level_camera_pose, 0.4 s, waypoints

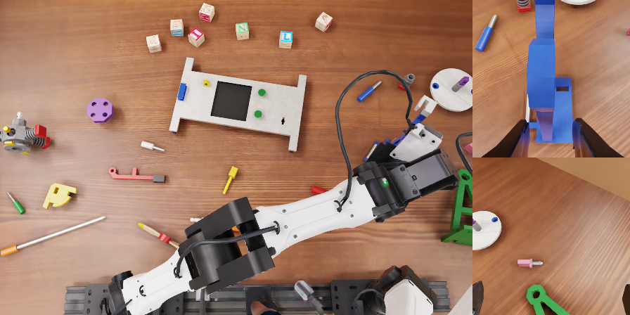R 515 651 180, 58 61 53, 67 1 -74, 95. L 316 760 239, 42 70 58, 81 0 -59, 32. Camera 886, -1 95 30, 100 1 0
R629663295558561553567501426095 L579690310542570558581500441032

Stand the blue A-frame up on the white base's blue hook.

L581693314542570557581499441032
